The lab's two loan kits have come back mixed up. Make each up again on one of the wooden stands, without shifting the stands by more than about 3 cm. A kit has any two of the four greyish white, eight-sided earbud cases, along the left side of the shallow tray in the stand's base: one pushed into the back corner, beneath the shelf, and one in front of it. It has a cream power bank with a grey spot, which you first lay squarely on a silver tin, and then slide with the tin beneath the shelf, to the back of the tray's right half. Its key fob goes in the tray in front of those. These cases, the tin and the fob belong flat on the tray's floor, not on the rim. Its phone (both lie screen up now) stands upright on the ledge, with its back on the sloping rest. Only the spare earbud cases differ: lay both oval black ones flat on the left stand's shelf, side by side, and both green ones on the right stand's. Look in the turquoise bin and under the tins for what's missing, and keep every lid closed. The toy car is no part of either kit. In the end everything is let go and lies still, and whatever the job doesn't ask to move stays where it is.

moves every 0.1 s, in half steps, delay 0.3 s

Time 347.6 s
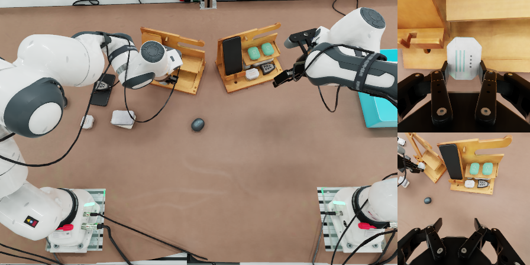C572 R568710359469595508587525542088e627592256 L453752387493596527595514473046e402613301

L509518524
L509516524
L510516522
L508514516502502499514
L507508508502502499511
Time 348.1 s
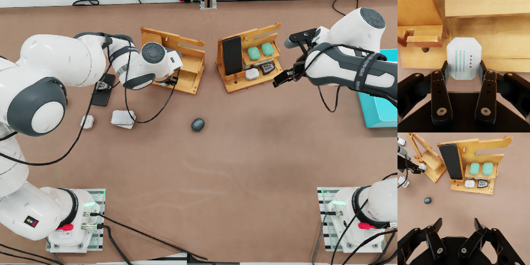C572 R568710359469595508587525542088e627592256 L452754387493596526595515473046e402614302

L503502501502500499511
L501496497502500499508
L499494496
L498494494
L498494494
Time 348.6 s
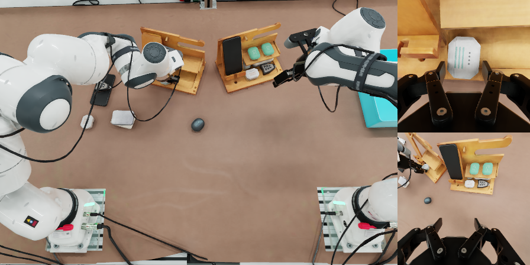C572 R568710359469595508587525542088e627592256 L454757390494596527595514472058e403617305

L498494494
L498494494
L496494495
L496494495
L489494476
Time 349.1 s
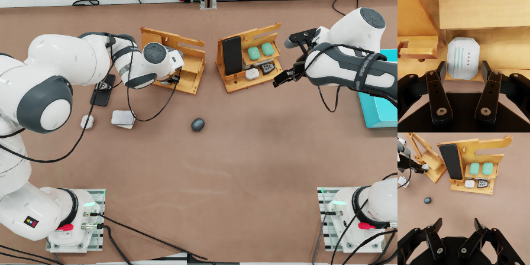C572 R568710359469595508587525542088e627592256 L454757390494596528595514472057e403617304

L484494457
L480492437
L478490425
L476488421497496499500
L476488419497494499500
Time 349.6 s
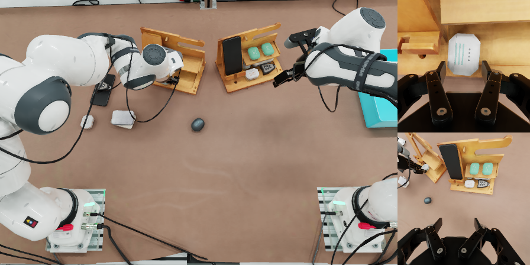C572 R568710359469595508587525542088e627592256 L453756388494596528595514473057e403615303

L483494455497494499500
L493500488
L503504518498498501460
L506510534498498501460
L510512531498500501460
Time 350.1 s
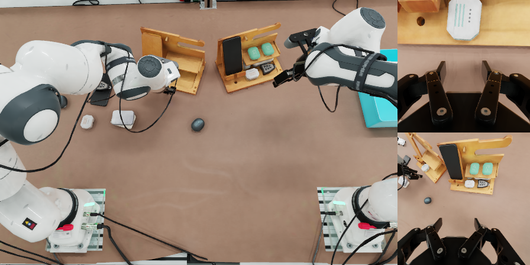C572 R568710359469595508587525542088e627592256 L450755377493596527596514475057e402610297

L507516525498500501460
L506518517496500501473
L505518513496500501484
L505518513496500501492
L505516513
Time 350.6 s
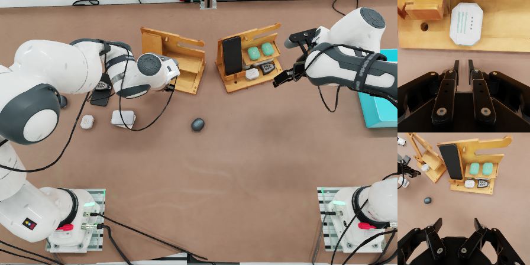C572 R568710359469595508587525542088e627592256 L450754379493596528596514476012e402610297

L509516524498500501500
L512512532502500499500
L514508537505500496500
L516504541507500495500
L516500543509502496500
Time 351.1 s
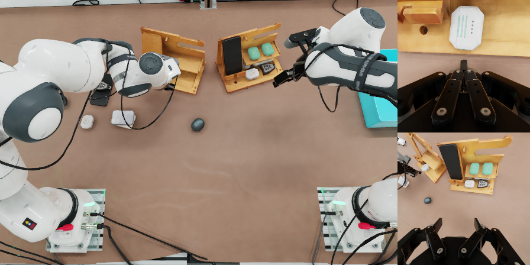C572 R568710359469595508587525542088e627592256 L451755381493596528596514476000e403612299

L519500544509502496500
L521500543511502496500
L523500545513502495500
L523502545516502496500
L522504545518502495500
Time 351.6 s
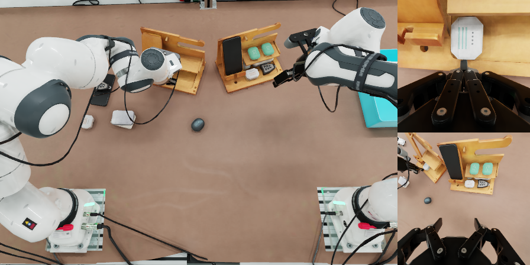C572 R568710359469595508587525542088e627592256 L452756387494595531596514477000e404615302

L523506545518502495500
L523506545517500494500
L522506541517500494500
L519504540517500494500
L514502527513500495500
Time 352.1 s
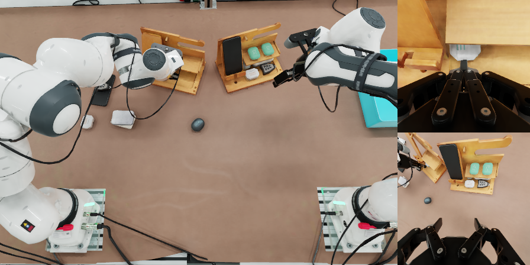C572 R568710359469595508587525542088e627592256 L455756396496592539596514477000e408618303

L512500515507502497500
L511498507
L508496503
L507496502
L506496500
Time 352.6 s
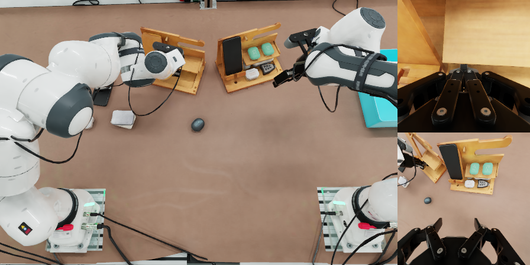C572 R568710359469595508587525542088e627592256 L457758401497590544597513478000e412622304

L504498500
hold
hold
hold
hold
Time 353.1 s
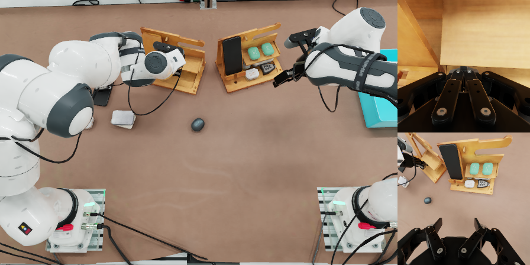C572 R568710359469595508587525542088e627592256 L457757402498589545597513478000e412622304

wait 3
L497488486496498501500
L494478472493498503500
L491464448484498504500
L484452425477498507500
L470436387467504508500
L457424360459510511500
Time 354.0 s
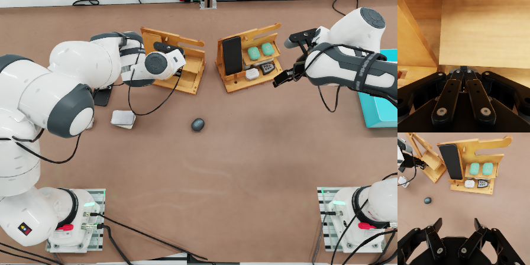C572 R568710359469595508587525542088e627592256 L458757401498589545597513478000e411621304

L433428358463532510500
L414436370468552506500
L400448384474564504500
L393458393477568502500
L399464397479570502540
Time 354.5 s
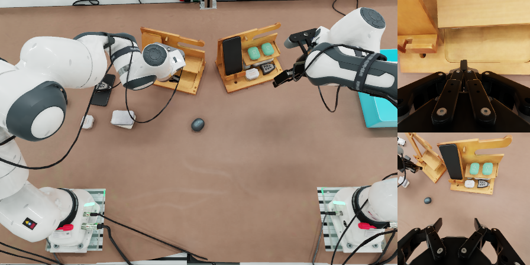C572 R568710359469595508587525542088e627592256 L457750388495595532595514472000e403613300

L406468399482572503540
L411474401484574504540
L412476403485574506540
L412484403486574508540
L410488404486574509540
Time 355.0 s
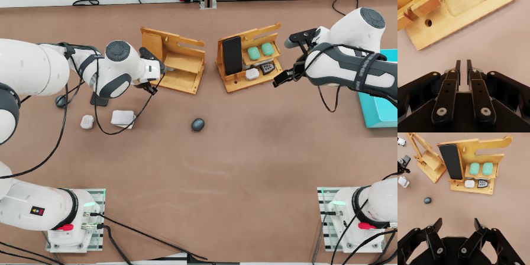C572 R568710359469595508587525542088e627592256 L438744371504599516571509430018e387601290

L410494404486574509536
L410498404487574511525
L416504410489566511512
L425510415489560511500
L447518433492544507500
